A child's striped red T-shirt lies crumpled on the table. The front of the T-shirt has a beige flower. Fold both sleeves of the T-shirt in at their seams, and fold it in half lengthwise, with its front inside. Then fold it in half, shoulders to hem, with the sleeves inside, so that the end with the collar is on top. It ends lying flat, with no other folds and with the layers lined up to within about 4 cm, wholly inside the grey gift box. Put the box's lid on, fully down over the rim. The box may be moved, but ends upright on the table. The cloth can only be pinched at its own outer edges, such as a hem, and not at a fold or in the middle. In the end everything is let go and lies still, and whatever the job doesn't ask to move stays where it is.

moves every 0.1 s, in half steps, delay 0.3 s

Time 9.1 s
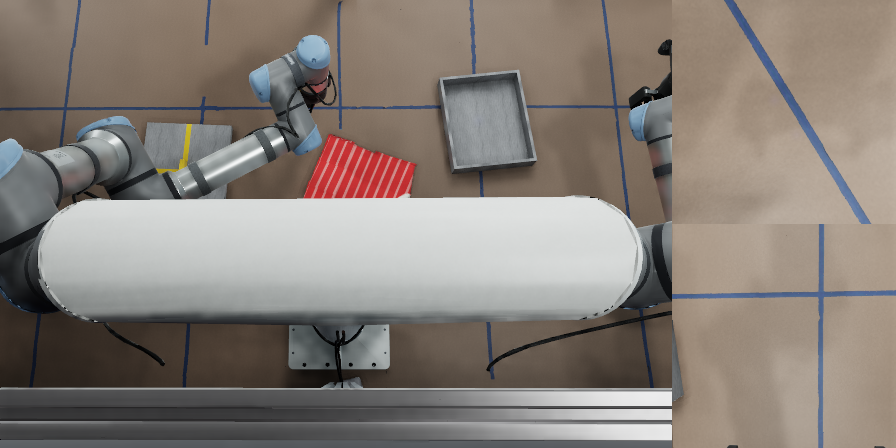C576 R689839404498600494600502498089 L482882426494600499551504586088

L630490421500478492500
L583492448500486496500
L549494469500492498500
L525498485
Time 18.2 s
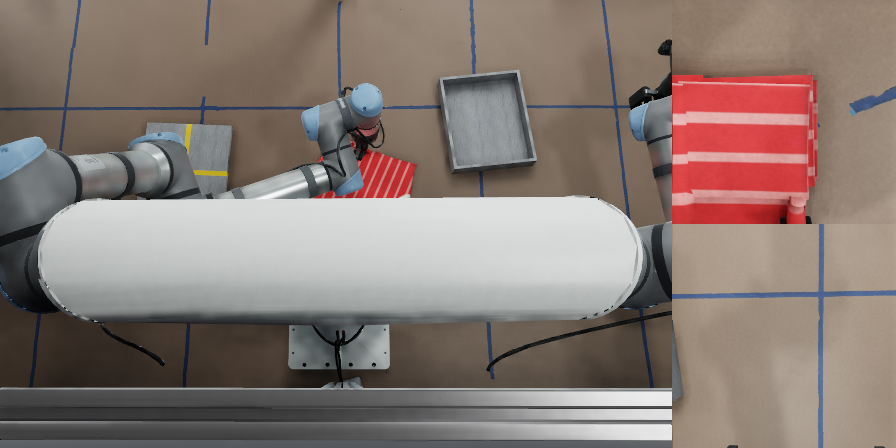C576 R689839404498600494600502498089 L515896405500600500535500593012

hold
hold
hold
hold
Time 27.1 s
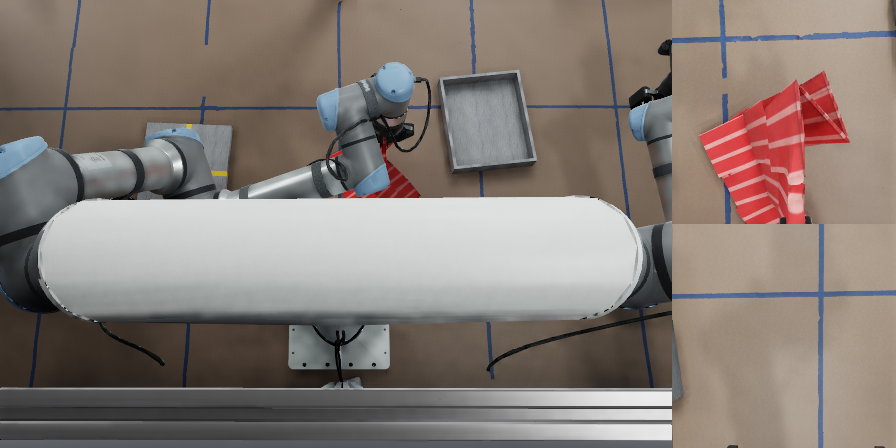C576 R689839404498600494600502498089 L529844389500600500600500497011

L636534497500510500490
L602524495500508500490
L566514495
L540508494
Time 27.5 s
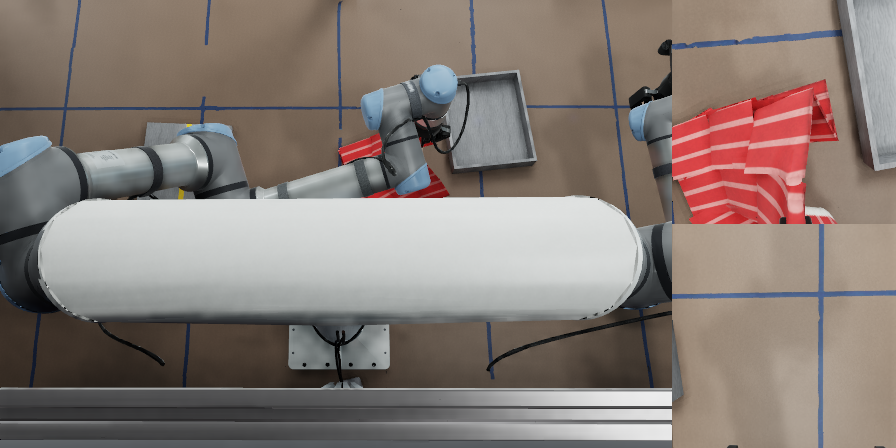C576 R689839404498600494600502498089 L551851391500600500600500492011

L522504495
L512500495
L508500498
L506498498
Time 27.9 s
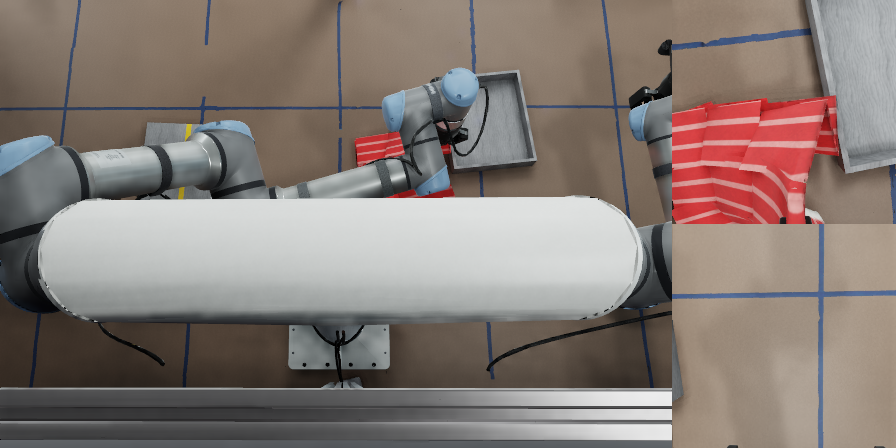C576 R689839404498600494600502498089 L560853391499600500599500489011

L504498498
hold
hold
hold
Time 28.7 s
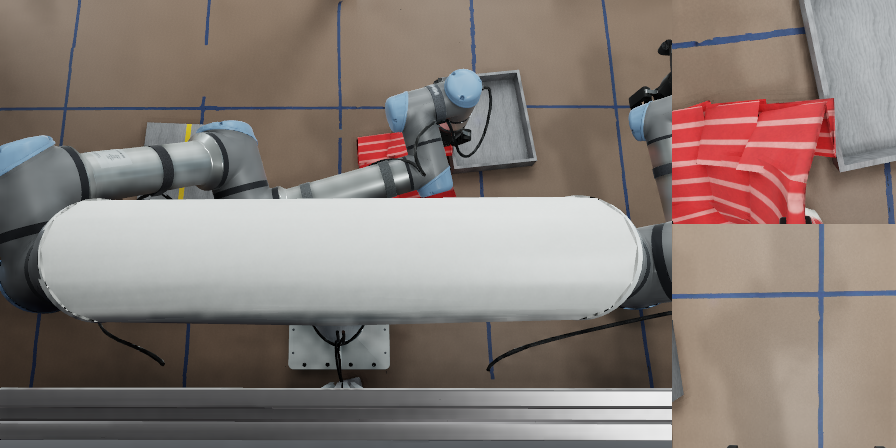C576 R689839404498600494600502498089 L561853390500600500599500489011

L470484500
L432464499500492500490
L396444501500488500490
L398446501500488500490
L408452501500490500490
L424464500500492500490
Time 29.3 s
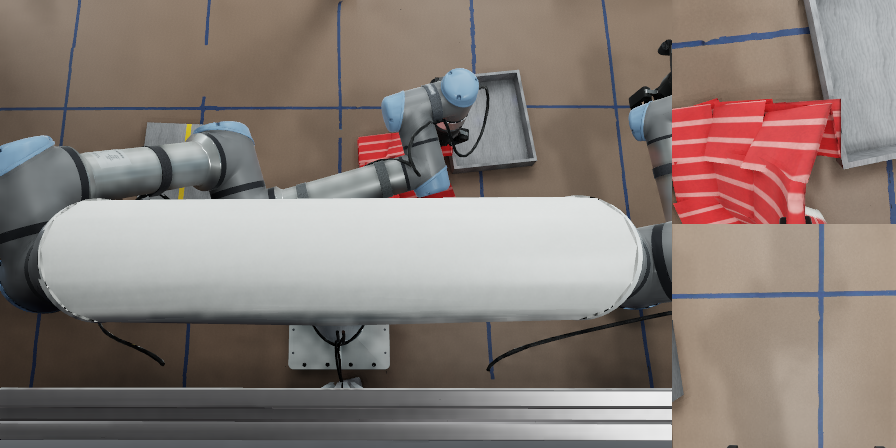C576 R689839404498600494600502498089 L557850390500600500600500491011

L438472501
L446476501
L450478503500496498490
L450480503
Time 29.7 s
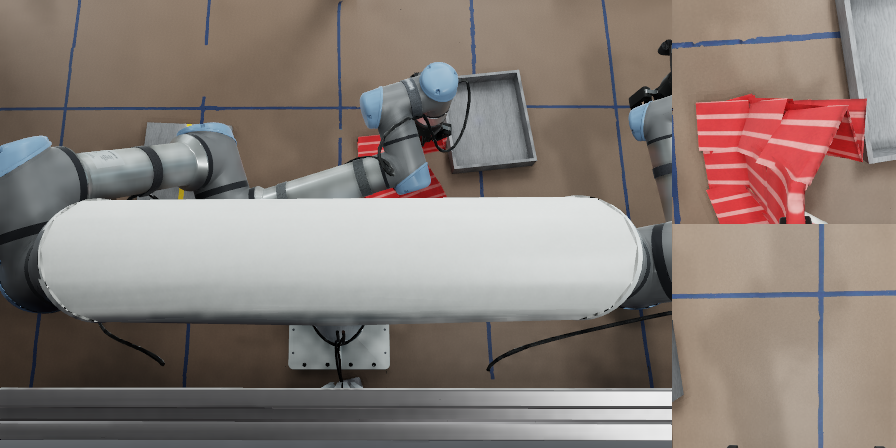C576 R689839404498600494600502498089 L546844390500600500600500494011

L452480502
L460484502500496500490
L460486502
L460488502500496500490
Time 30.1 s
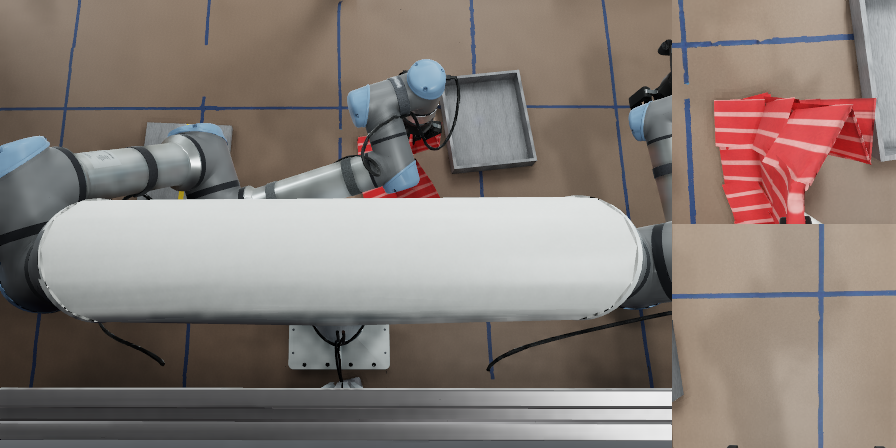C576 R689839404498600494600502498089 L541841389501600500600499496011

L456488500
L454486500500496498490
L452486500
L450486501
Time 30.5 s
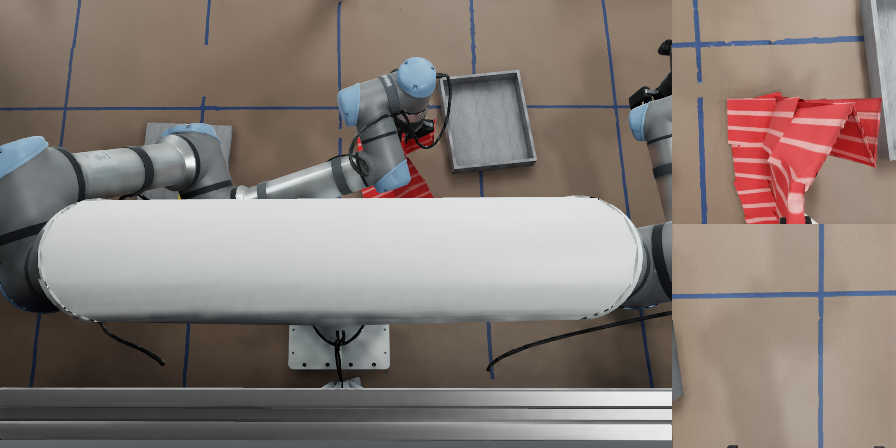C576 R689839404498600494600502498089 L537840389501600500600499497011

L450486501500496498490
L450486501
L460490502
L458492502500498498490
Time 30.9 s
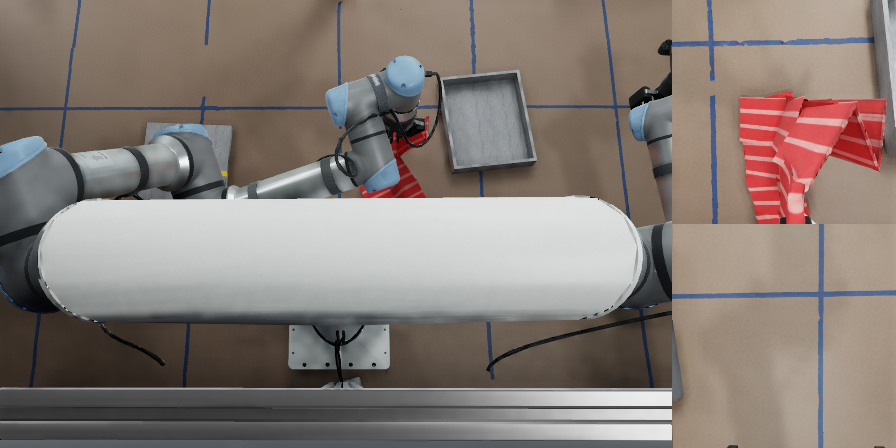C576 R689839404498600494600502498089 L531838389502600500600498498011

L458492502500498496490
L454492502
L452492500500496496490
L450492501
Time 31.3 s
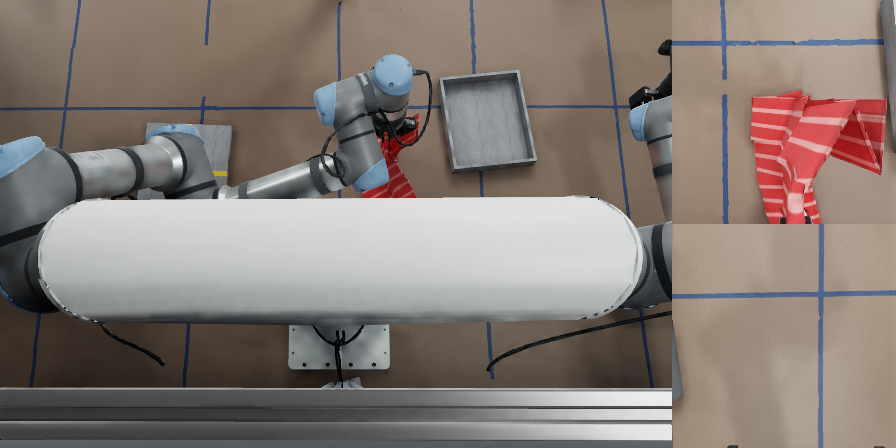C576 R689839404498600494600502498089 L526836389503600500600497499011

L450490501
L450490501500496496490
L450490501
L460494502
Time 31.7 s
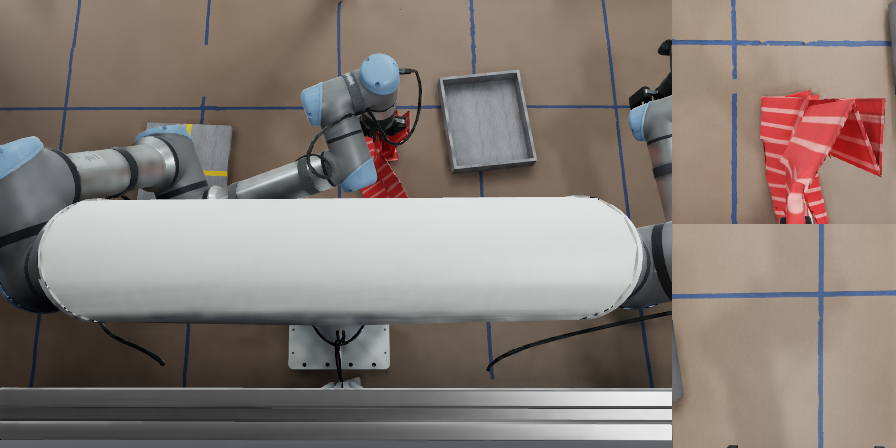C576 R689839404498600494600502498089 L521835389504600500600496500011

L460498502500498496490
L460502500
L456504500500498494490
L454506500502498492490
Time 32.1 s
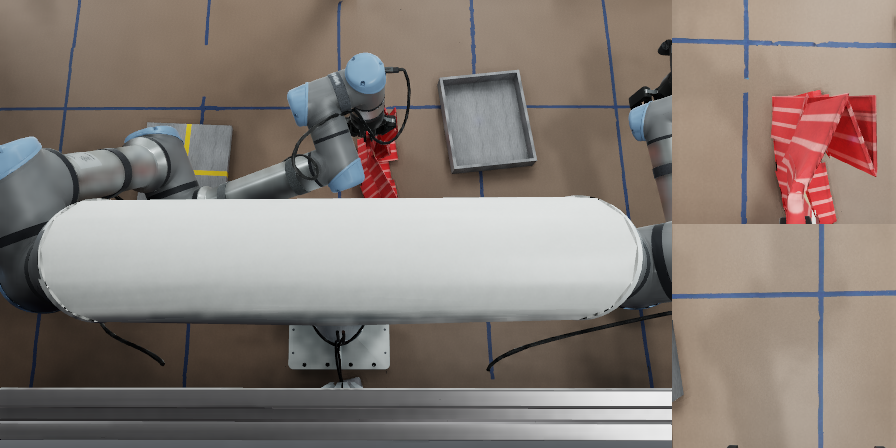C576 R689839404498600494600502498089 L515834389506600500600494501011

L452506500502498492490
L450506501500498492490
L450506501500498492490
L450508501500498492490
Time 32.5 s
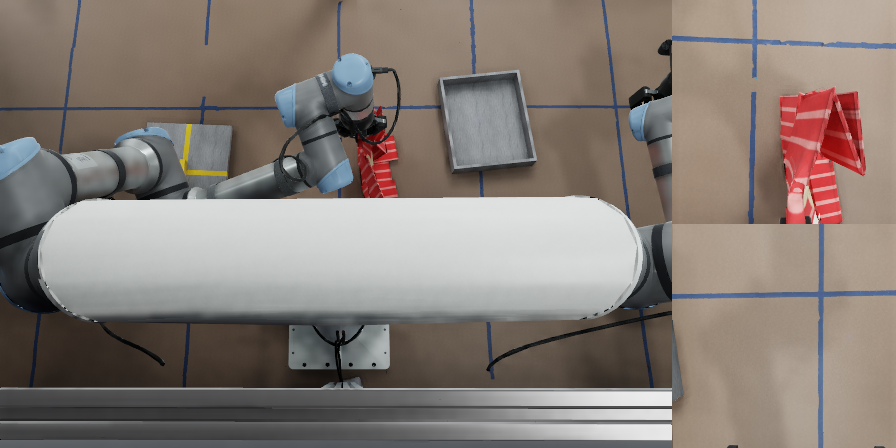C576 R689839404498600494600502498089 L510834388508600500600492502011

L452510500499498490490
L452514500499498490490
L452516500499500490490
L452516500499500490490
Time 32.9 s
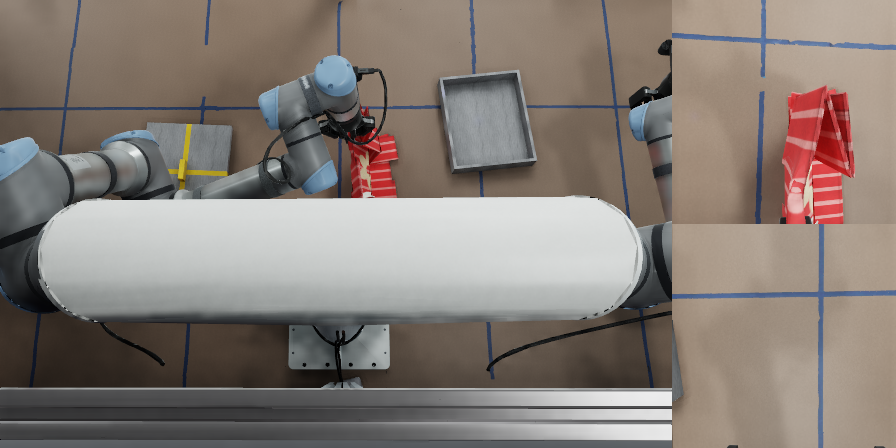C576 R689839404498600494600502498089 L505835388511599500599489502011

L454518500501500490490
L454518500501498490490
L454518500501498490490
L454518500499498490490
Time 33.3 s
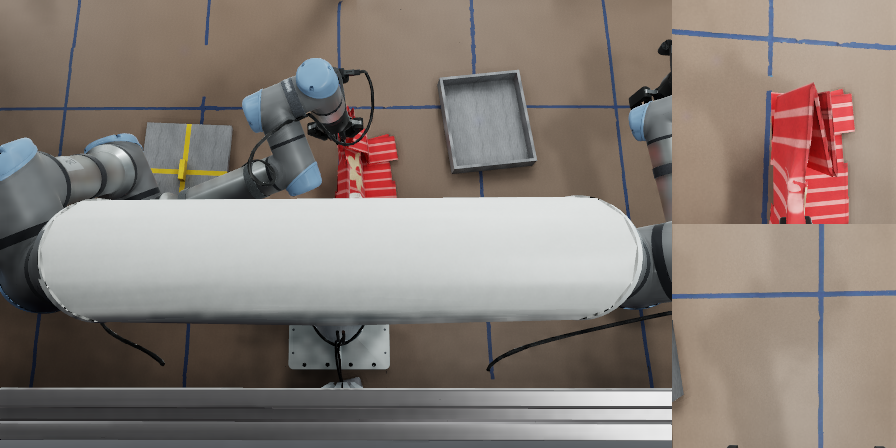C576 R689839404498600494600502498089 L499837388516599500599485503011

L464514502500498492490
L466516502500500494490
L466520502500500494490
L466526502500500492490
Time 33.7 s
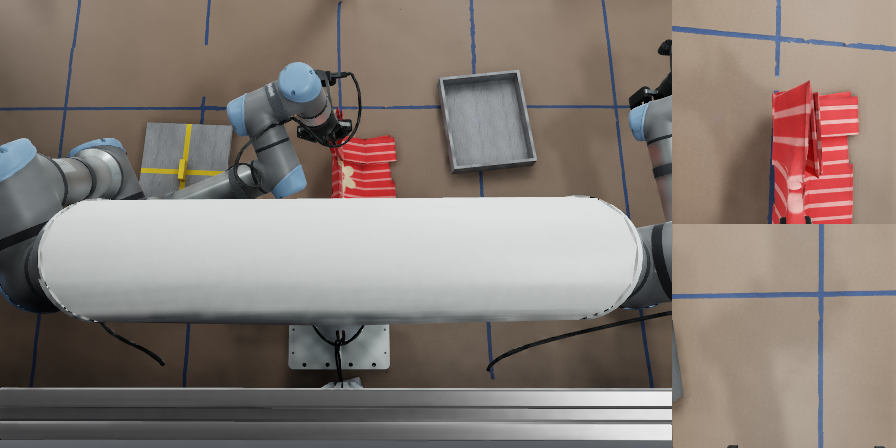C576 R689839404498600494600502498089 L494839388520598500598480503011

L464528502500500492490
L462530500500500492490
L462532500500500492490
L462532500500500492490
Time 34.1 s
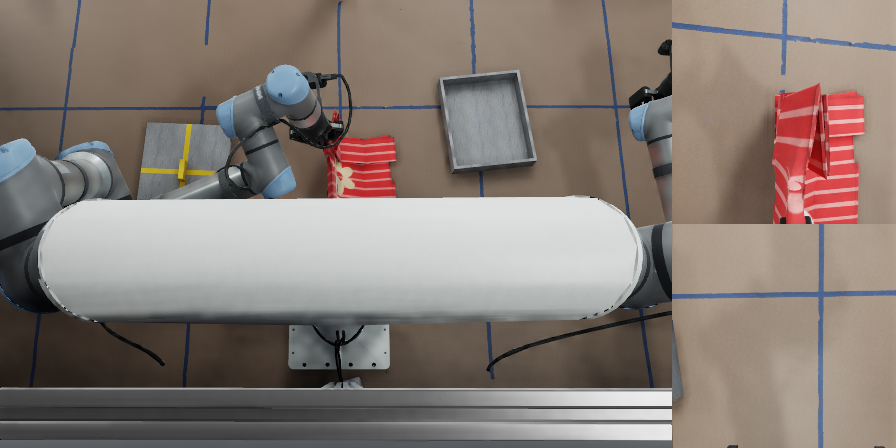C576 R689839404498600494600502498089 L490841388522597500597478503011

L462532502501500490490
L470524502502500492490
L470526502502498492490
L470526502500498492490
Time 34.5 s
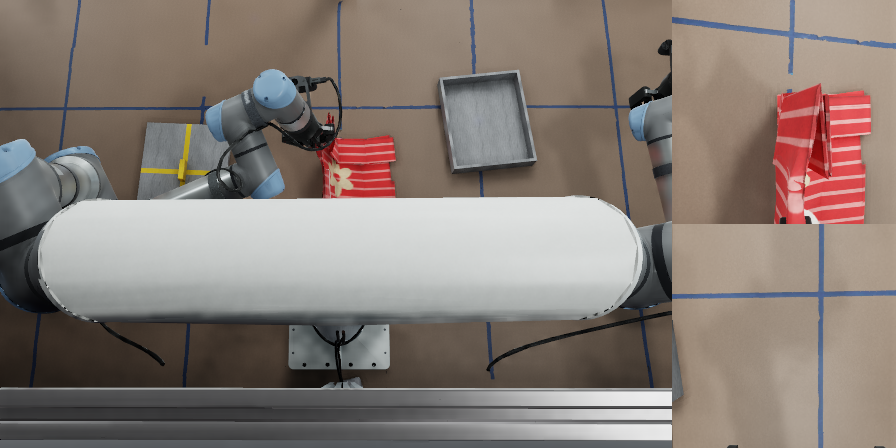C576 R689839404498600494600502498089 L485845387526597500597474503011

L468530502500500492490
L468532502500500492490
L466536502500500492490
L464538502500500492490
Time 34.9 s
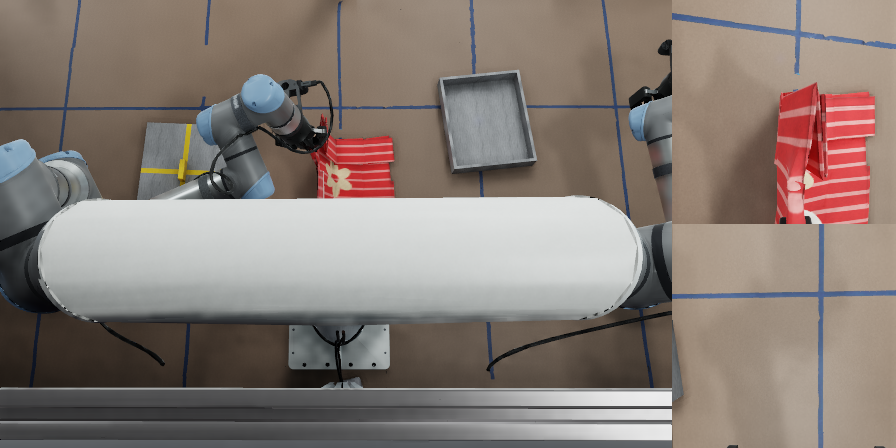C576 R689839404498600494600502498089 L482848387529596500596471503011

L464540502500500492490
L464540502500500492490
L470532502
L470532502
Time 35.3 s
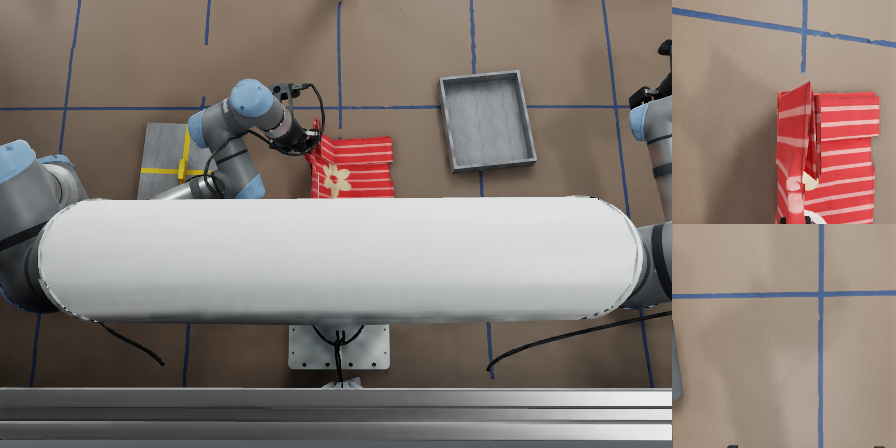C576 R689839404498600494600502498089 L478852387533595500595468503011

L470534502500498494490
L470536502
L468540502500498494490
L468540502500500494490
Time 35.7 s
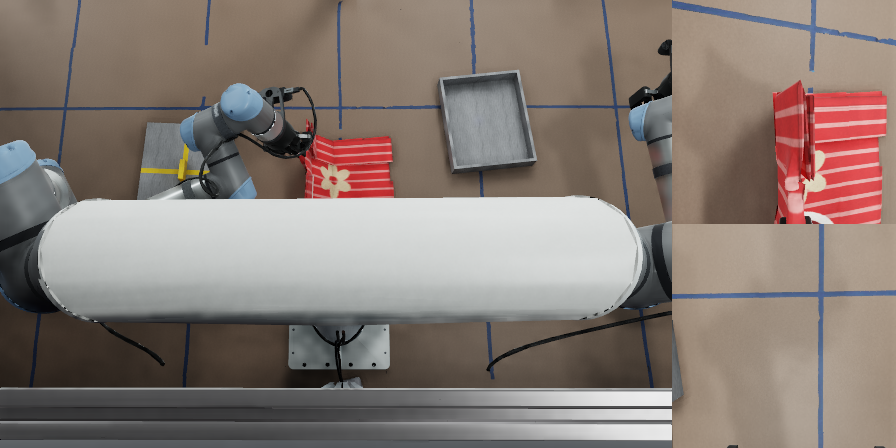C576 R689839404498600494600502498089 L474856387535594500593465503011

L468542502500500492490
L468542502500500492490
L466542502500500492490
L472536501
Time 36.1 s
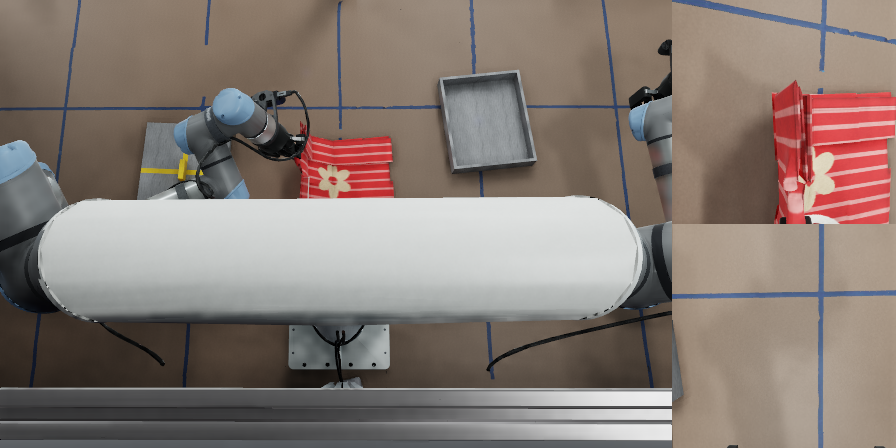C576 R689839404498600494600502498089 L471860387538593500593462503011

L472536501
L472536501500500494490
L472538501500500494490
L470540502500500494490
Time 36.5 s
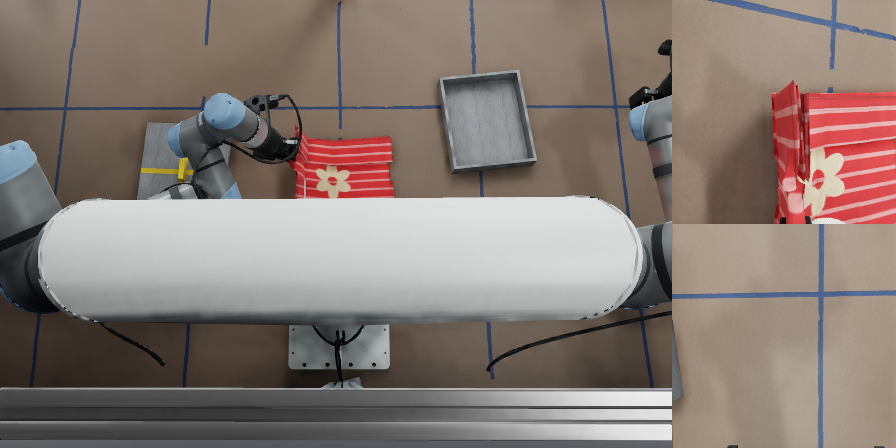C576 R689839404498600494600502498089 L468864387541591500591459503011

L470542500500500494490
L468544500500500494490
L468544500500500492490
L470544500500500492490
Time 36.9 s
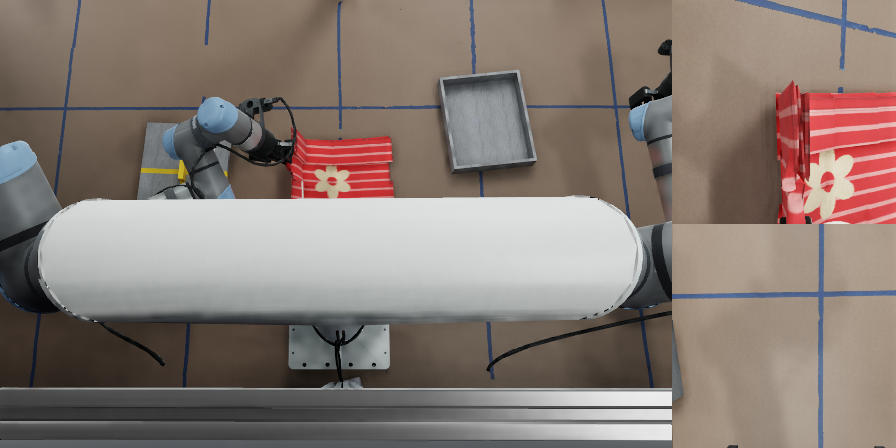C576 R689839404498600494600502498089 L465868387543590500590457503011

L474536499500500494490
L476538499
L476538499500500494490
L476538499
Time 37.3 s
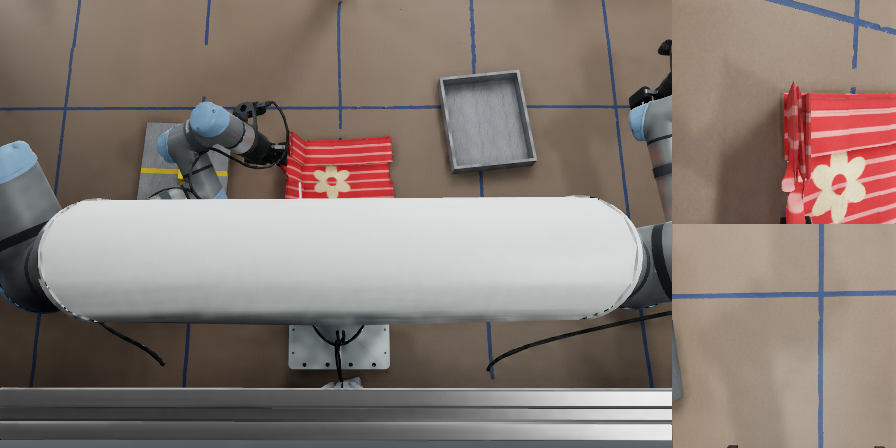C576 R689839404498600494600502498089 L461873387546589500589454503011

L476538499
L476536499500500494490
L478534499
L480532499
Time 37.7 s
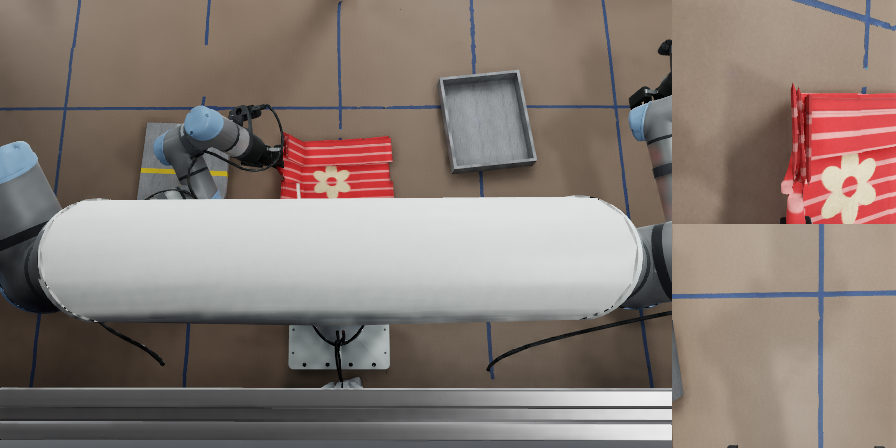C576 R689839404498600494600502498089 L459877387548588500588452503011

L480530499500500496490
L482526499
L484524499
L486522499500498496490
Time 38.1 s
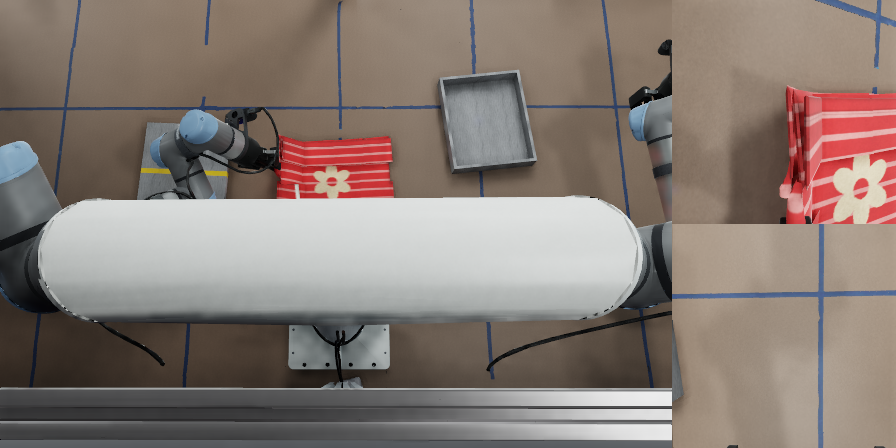C576 R689839404498600494600502498089 L456881387550587500587450503011

L486520499
L488518499
L488516499
L490516499
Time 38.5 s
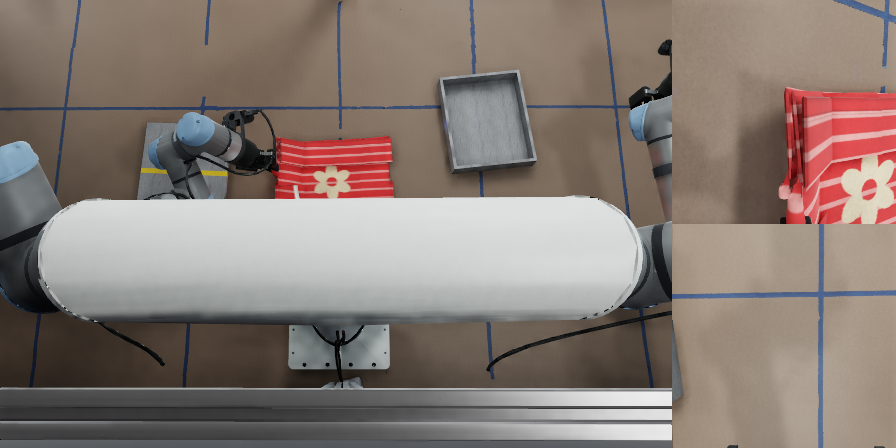C576 R689839404498600494600502498089 L454883387551586500586449503011

L490516501
L490514501
L490516501
L490516501500500500490
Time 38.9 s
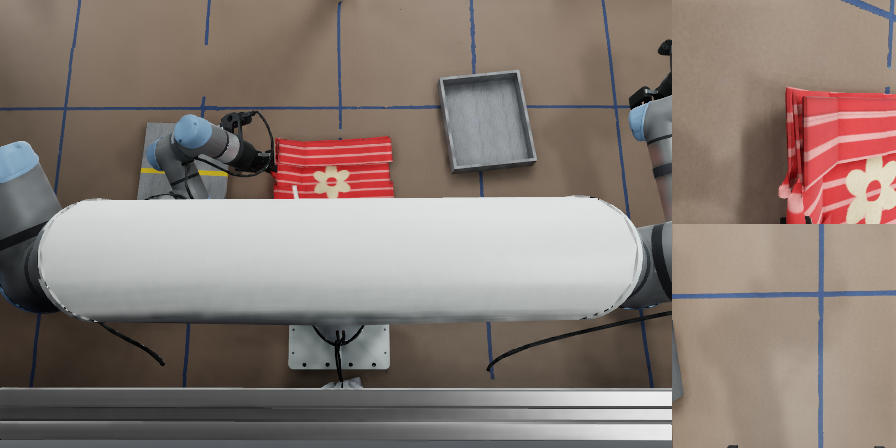C576 R689839404498600494600502498089 L454885387552586500585448503011

L490516499
L490514499
L490514499
L490514499
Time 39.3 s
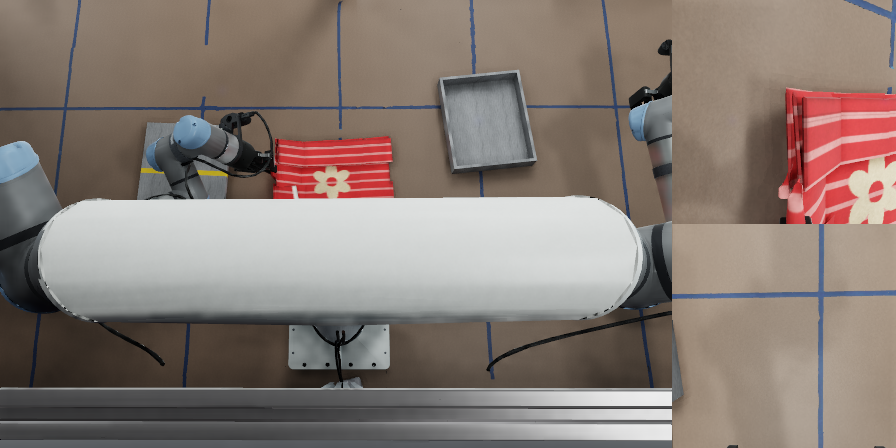C576 R689839404498600494600502498089 L453886387552585501585448503011

L490514501498500500490
L490514501
L490514501
L490514501
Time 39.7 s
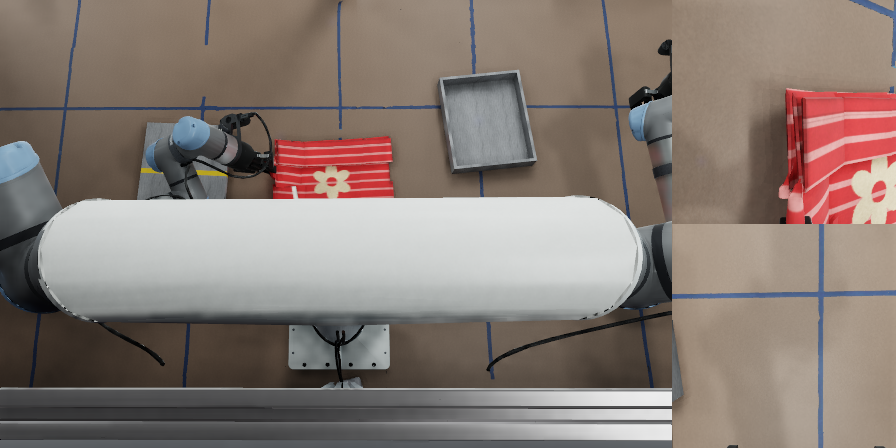C576 R689839404498600494600502498089 L453886387553585501585447503011

L490512501500500498490
L492510500
L492508500
L492508500
